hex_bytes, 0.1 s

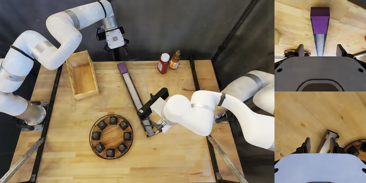R 127 737 167, 0 100 0, -71 0 -70, 48. L -114 762 611, 25 75 -62, 93 0 37, 78. Camera 890, -1 90 43, 100 1 0

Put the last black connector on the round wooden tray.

done
